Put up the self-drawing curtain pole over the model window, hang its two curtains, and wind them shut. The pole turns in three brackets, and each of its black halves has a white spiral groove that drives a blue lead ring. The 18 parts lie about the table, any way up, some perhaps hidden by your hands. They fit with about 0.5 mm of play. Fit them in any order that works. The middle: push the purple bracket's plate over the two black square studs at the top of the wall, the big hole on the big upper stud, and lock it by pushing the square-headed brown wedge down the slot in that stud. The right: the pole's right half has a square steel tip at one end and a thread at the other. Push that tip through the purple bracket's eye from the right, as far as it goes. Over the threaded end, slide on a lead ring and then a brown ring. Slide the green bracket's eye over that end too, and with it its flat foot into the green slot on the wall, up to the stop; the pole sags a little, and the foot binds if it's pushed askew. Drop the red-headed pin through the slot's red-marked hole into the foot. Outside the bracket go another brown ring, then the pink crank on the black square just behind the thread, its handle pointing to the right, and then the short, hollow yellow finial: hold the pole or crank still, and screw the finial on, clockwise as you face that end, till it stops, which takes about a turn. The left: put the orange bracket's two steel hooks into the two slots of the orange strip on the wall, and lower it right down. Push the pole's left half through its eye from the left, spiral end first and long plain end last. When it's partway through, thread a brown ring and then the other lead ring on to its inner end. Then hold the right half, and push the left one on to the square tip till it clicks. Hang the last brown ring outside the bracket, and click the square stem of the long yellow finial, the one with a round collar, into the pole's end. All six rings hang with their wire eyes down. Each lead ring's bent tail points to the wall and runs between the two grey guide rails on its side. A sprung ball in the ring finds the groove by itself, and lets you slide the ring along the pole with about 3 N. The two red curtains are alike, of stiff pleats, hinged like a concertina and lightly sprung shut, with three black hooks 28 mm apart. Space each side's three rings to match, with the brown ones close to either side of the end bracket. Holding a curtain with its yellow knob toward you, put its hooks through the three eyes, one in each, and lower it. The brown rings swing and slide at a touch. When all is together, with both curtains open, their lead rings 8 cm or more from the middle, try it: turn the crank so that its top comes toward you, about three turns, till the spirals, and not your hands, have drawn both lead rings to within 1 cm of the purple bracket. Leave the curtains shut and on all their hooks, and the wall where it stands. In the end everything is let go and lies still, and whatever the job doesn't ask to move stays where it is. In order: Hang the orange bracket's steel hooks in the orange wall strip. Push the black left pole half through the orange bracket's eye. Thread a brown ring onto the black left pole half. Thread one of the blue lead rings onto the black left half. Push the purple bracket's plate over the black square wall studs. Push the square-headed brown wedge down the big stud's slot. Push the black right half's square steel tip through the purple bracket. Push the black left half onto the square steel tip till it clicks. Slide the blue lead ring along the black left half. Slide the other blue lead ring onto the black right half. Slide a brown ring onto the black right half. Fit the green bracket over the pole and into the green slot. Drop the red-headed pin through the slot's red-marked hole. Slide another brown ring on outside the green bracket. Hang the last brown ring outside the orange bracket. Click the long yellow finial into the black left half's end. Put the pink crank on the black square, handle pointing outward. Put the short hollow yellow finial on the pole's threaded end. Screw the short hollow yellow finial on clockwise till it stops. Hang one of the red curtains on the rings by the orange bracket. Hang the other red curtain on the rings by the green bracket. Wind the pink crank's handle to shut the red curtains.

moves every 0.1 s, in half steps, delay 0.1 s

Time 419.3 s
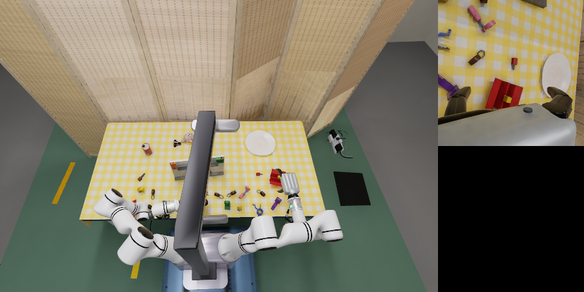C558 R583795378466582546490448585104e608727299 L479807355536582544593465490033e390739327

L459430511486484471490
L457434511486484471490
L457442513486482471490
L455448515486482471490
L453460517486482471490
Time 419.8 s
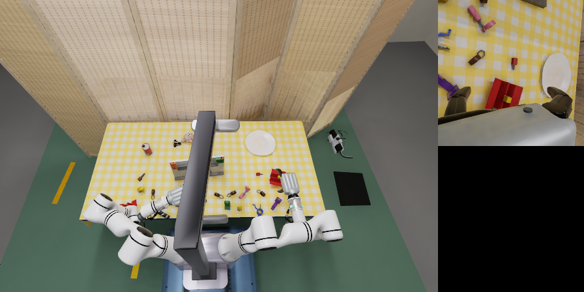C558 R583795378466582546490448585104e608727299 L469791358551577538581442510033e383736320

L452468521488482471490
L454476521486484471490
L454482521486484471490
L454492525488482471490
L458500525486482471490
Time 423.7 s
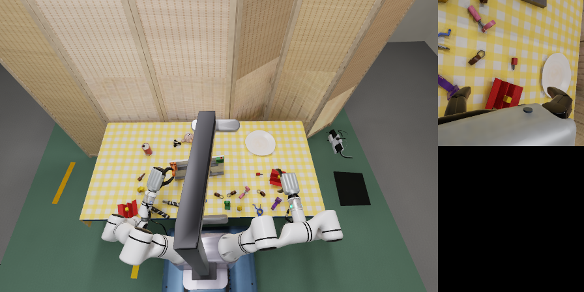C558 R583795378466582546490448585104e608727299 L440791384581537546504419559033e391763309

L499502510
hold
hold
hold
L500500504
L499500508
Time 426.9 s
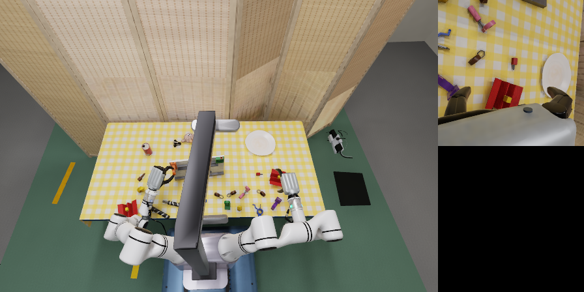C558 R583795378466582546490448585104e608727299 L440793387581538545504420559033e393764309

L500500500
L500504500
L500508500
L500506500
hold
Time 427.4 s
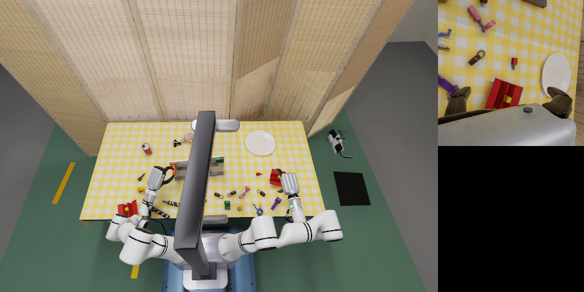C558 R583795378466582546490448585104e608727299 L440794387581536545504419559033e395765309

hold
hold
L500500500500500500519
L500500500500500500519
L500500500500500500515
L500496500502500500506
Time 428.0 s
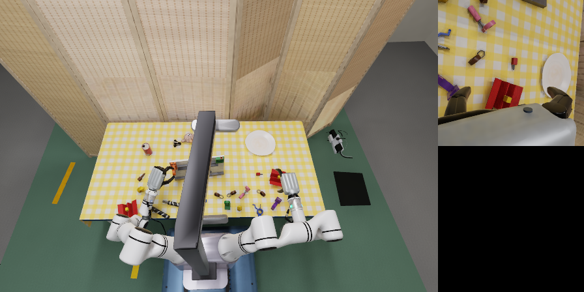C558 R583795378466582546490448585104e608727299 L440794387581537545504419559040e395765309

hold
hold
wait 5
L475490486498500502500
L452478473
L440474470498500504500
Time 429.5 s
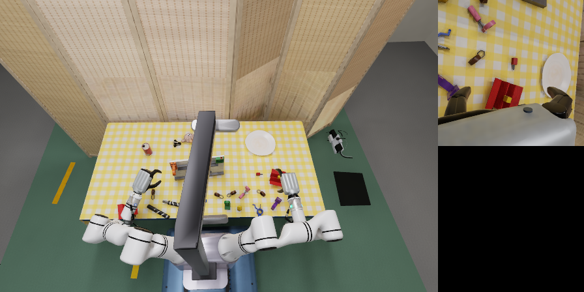C558 R583795378466582546490448585104e608727299 L424789377577550540513427567041e379748304

L458518467485502517500
L462526467485502517500
L463540459481502519500
L464534466483502517500
L468538466483502517500
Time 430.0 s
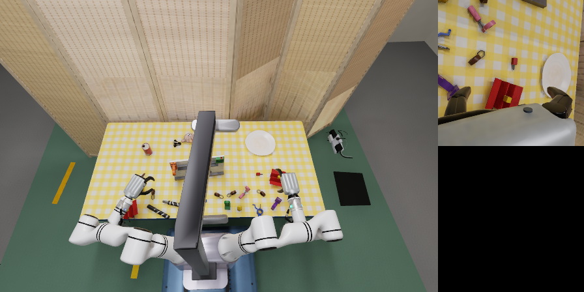C558 R583795378466582546490448585104e608727299 L414796369568567530526440576041e374738300

L468548464481502519500
L470548466483502517500
L474550468483502517500
L472560468481502519500
L476556470483502517500
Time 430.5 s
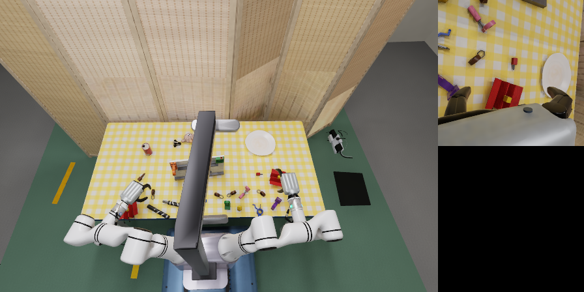C558 R583795378466582546490448585104e608727299 L407807361557580518535457583041e373734299

L480558475483502517500
L482560477483504519500
L485556479485502517500
L493534487489502509500
L497530492492500505500
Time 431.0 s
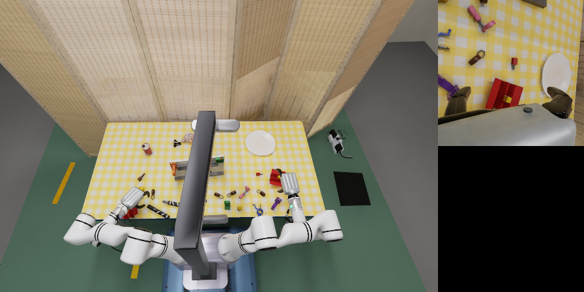C558 R583795378466582546490448585104e608727299 L402821355545589505542474587041e373734300

L496532496491500507500
L499534492491502507500
L498526494494502506500
L498522494494500506500
L498518496494500506500
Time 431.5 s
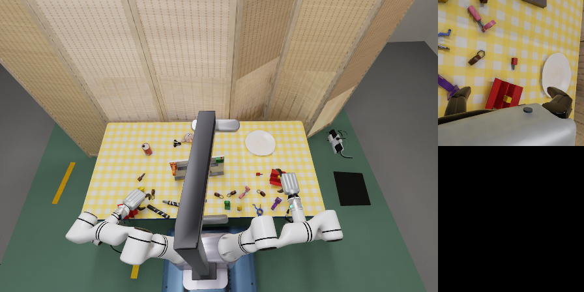C558 R583795378466582546490448585104e608727299 L401828355539592500544481588041e374735302

L500516496494500504500
L498516496
L498516496496500504500
L498514496
L500506496
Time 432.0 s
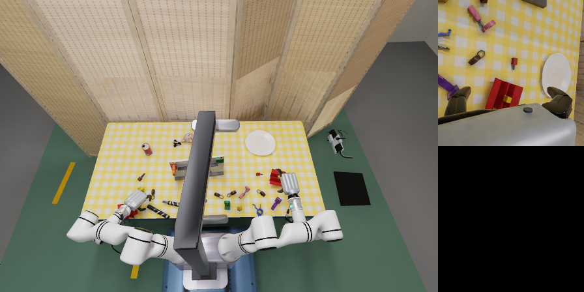C558 R583795378466582546490448585104e608727299 L401831354536593497545486588041e374735303

L500504496
L498502496
L498502496
L498502498
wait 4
L500512500492500503500
L502522500487500507500
L504522502490500505500
L502512500494500502500
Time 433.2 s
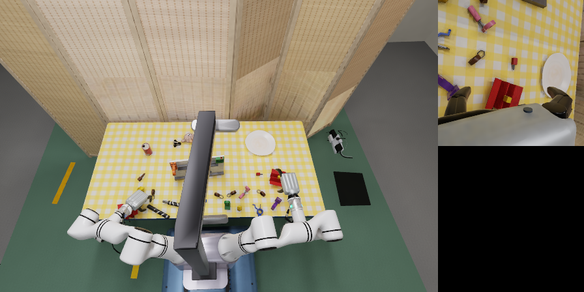C558 R583795378466582546490448585104e608727299 L401835354533594491545493589041e375735305

L502510500
L502512500
L504516500
L502510498
L502508498
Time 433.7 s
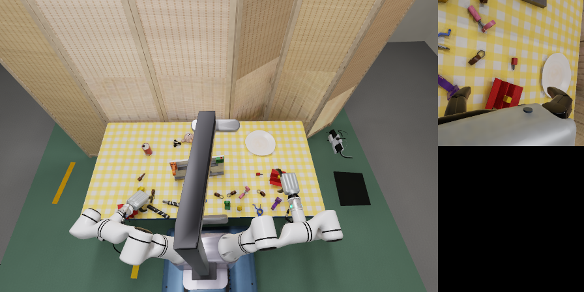C558 R583795378466582546490448585104e608727299 L401838354533594489545494589041e375737306

L500510500
L502508500
L502506498
L502502498500500500461
L502500498500500500461
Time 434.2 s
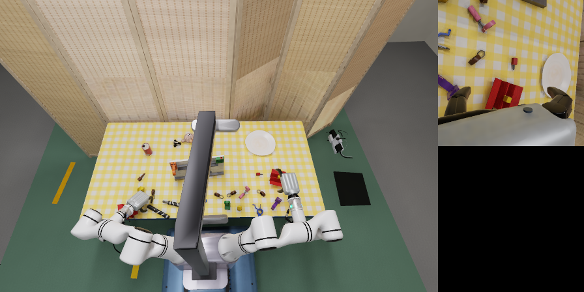C558 R583795378466582546490448585104e608727299 L401840354532594489545495589031e376738306

L502500500500500500482
L502500500500500500482
L502500500500500500482
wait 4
L500492500
L500484500502498500490
L498470504
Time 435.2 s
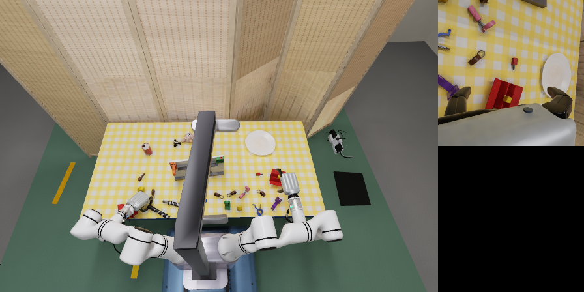C558 R583795378466582546490448585104e608727299 L401839354532594489545495589022e375737306

L498462502504496498490
L496450506508494499490
L496444506510492497490
L491436511516488497490
L487432515520484495490
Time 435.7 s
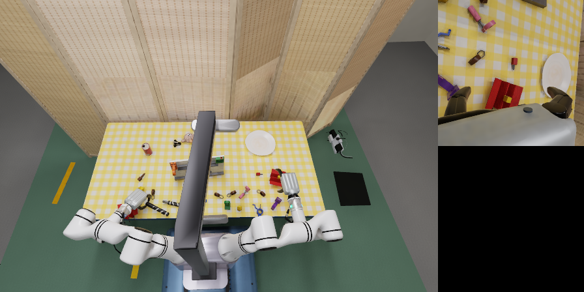C558 R583795378466582546490448585104e608727299 L401828355533594497541488591022e373730303

L480428525522480494490
L474426534526478496490
L471430542528478496490
L471436544526478494490
L473442548526478494490
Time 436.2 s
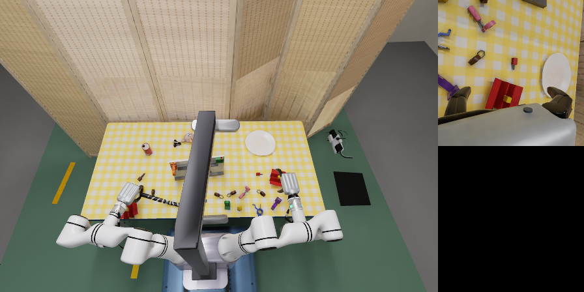C558 R583795378466582546490448585104e608727299 L395810363535591524524467591022e371726297

L479446549528478494490
L489452547528478494490
L497458548529478492490
L511464543529478492490
L524470538527478492490
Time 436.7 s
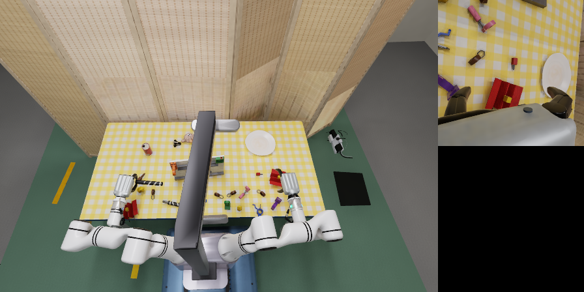C558 R583795378466582546490448585104e608727299 L391798376530580552505444583022e372733294

L532482524521484491490
L531492514513490493490
L524498508508492495490
L518496505508494497490
L516496505506496498490
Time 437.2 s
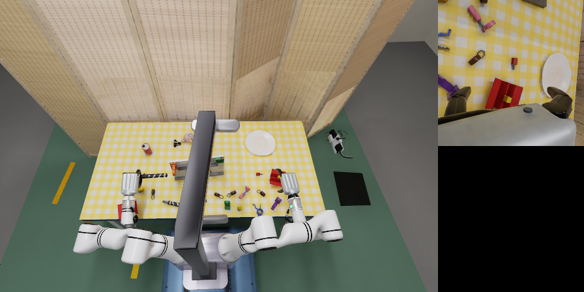C558 R583795378466582546490448585104e608727299 L397795381526571565494434574022e375745295

L514496505506496498490
L514496505506496498490
L516498505506496498490
L510496503506496498490
L506498502
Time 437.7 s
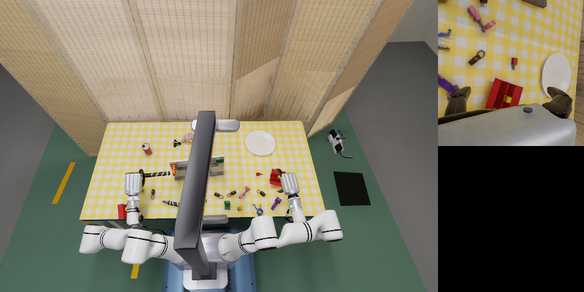C558 R583795378466582546490448585104e608727299 L401794382524568569491430571022e377750295

hold
hold
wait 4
L506498498502500500490
L512500499506500500490
L514502499506500498490
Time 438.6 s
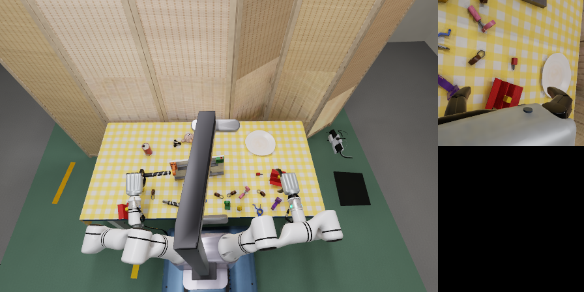C558 R583795378466582546490448585104e608727299 L402794382524566571490429569022e378751295

L506502498
hold
hold
hold
L502500498
L506500500
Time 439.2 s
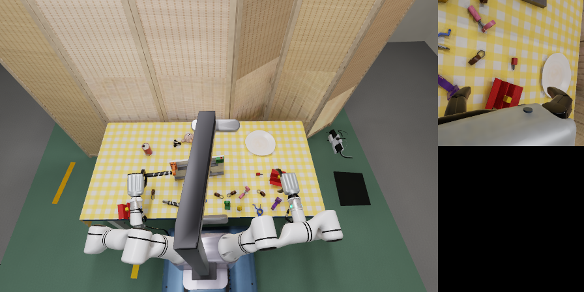C558 R583795378466582546490448585104e608727299 L403794382524564573490427568022e380754295

L510500501
L512500501
L514500501
L514498503
L508498503
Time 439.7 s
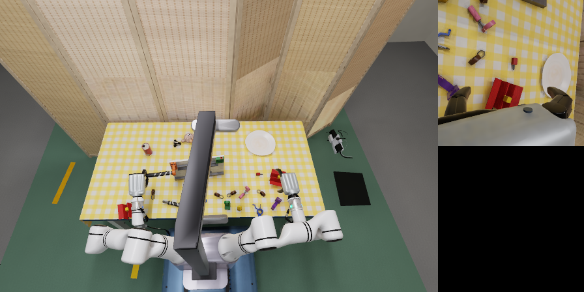C558 R583795378466582546490448585104e608727299 L405794382524564573490427568022e380754295

L504498500
hold
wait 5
L512500503
L522500503
L530502504
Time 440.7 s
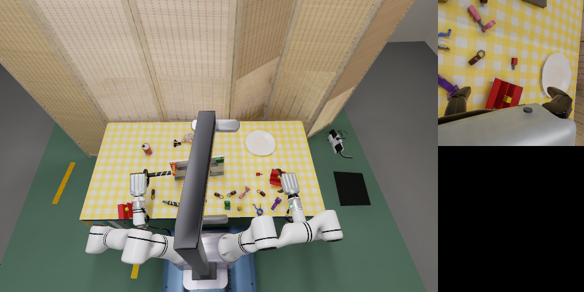C558 R583795378466582546490448585104e608727299 L407794382524565573490427568022e381755296

L528500504
L530500504
L530500506
L530500506
L530500504
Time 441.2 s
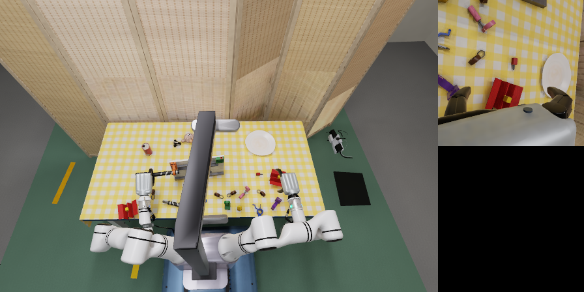C558 R583795378466582546490448585104e608727299 L414794383524564573490427568022e383758298

L528502504
L528502504
L530500504
L530500506
L530500506502500500490
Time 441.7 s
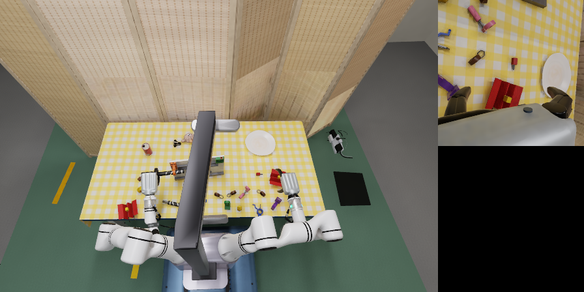C558 R583795378466582546490448585104e608727299 L421794384524564573490427568022e386762299

L530500504
L528500504
L528500504
L518500503
L516500503
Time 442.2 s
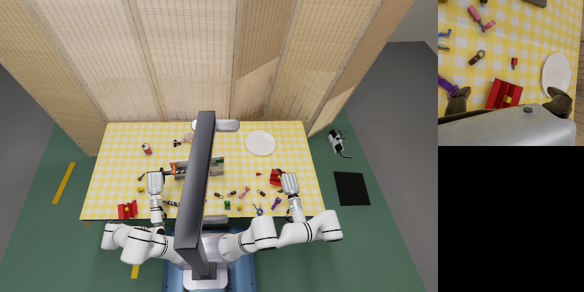C558 R583795378466582546490448585104e608727299 L427794385523564573490427567022e390765301

L518500503
L518500503
L512500503
L512500503
L514500503
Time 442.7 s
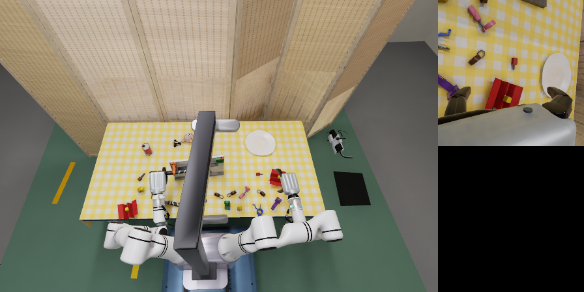C558 R583795378466582546490448585104e608727299 L431794385523564573490427567022e392767302

L516500503
L514500503
L510500501
L504500500
hold
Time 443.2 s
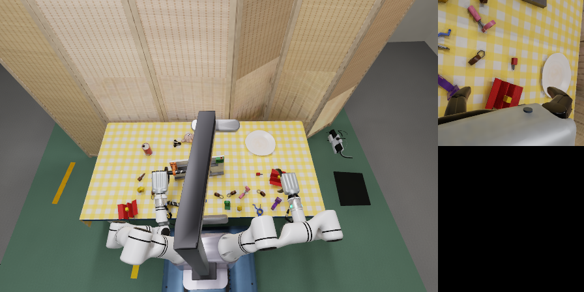C558 R583795378466582546490448585104e608727299 L433794386523564573490427567022e394768303

hold
R498498500501500484460
R496496500502498468460
R490494497500498468478
R488494497500498468494
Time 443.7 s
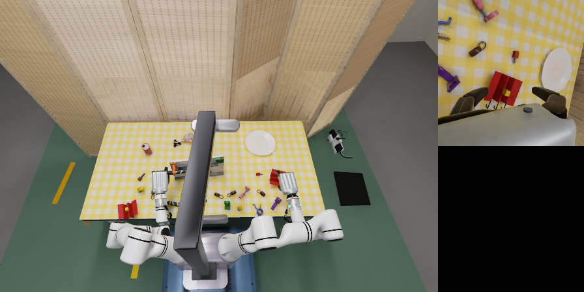C558 R583794378479586547481449584062e608726300 L433794386523564573490427567022e394768303

R484498495500498466500
R484500495500498466500
R480506495500498468500
R480510495500498468500
R474520494498498468500
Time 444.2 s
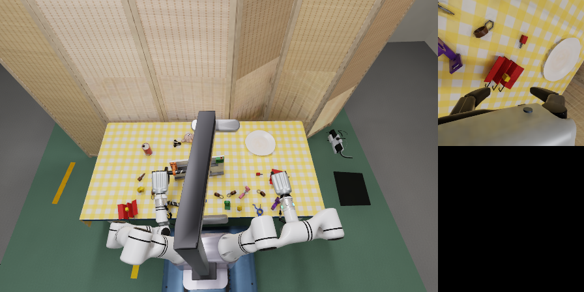C558 R580794377509587549464457583057e608726300 L433794386523564573490427567022e394768303

R474526494500500468500
R472536492500498470500
R474542492500498470500
R476550494500498468500
R476558494500500468500
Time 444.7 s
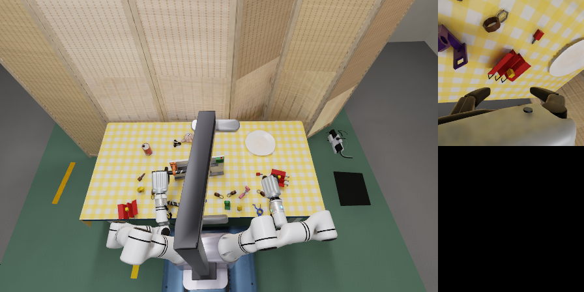C558 R575802376536579549450471582057e606737301 L433794386523564573490427567022e394768303

R478566495500500466500
R480570495500498466500
R484566495502498470500
R488558497502500476500
R490546497501500480500
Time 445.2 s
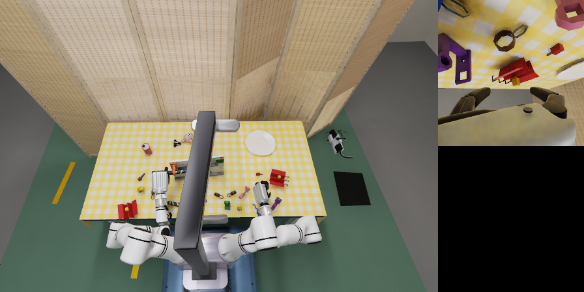C558 R570818375558564551443487581057e599754302 L433794386523564573490427567022e394768303

R496528498501500488500
R498522500501500490500
R498522500501500488500
R496524500499498490500
R498520500499498492500
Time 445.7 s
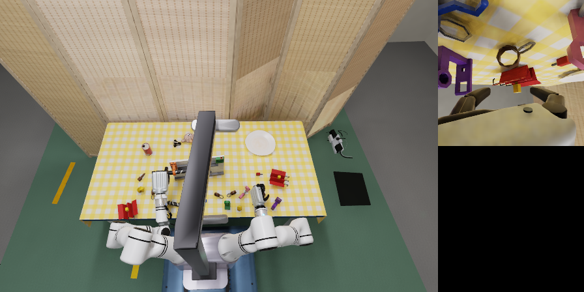C558 R569826374565556551442494581057e593762301 L433794386523564573490427567022e394768303

R498518500501500492500
R496518500500500494500
R498516498500500494500
R500514498501500492500
R498512498
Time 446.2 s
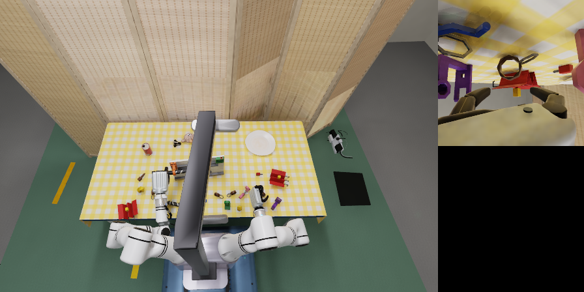C558 R569830374569551552441497581057e590765301 L433794386523564573490427567022e394768303

R498506500
hold
hold
hold
R500512498
R500520498
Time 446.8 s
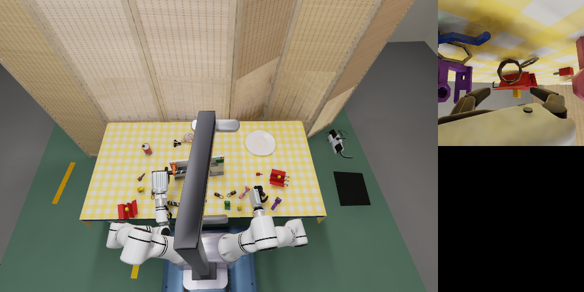C558 R569831374569550552441498581057e589767301 L433794386524564573490427567022e394768303

R500520496
R498510498
R498510498
R500512500
R500512500
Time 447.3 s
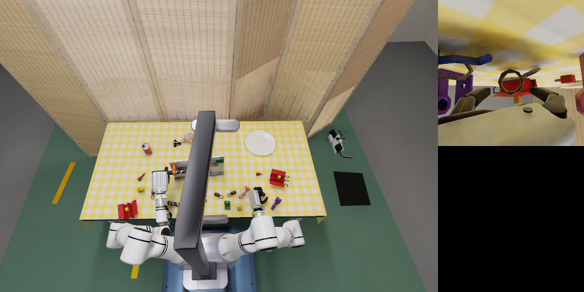C558 R569835374569550552441498581057e586769300 L433794386524564573490427567022e394768303

R498512500
R496512500
R498508500
R498506498
R498504498498498500460
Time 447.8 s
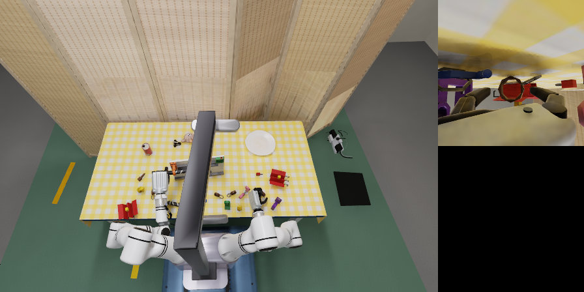C558 R569837374569550552441498581057e585771300 L433794386524564573490427567022e394768303

R498502500498498500460
R500500500500500500469
R500500500500500500469
R500500500500500500469
hold
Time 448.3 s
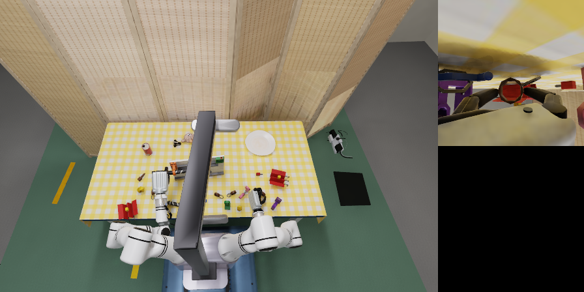C558 R569838374569550552441498581036e586770300 L433794386524564573490427567022e394768303

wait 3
R498462500500494496490
R494422500501486492490
R484420499505476490490
R474436496507468486490
R462446493505464484490
R454446495507464484490
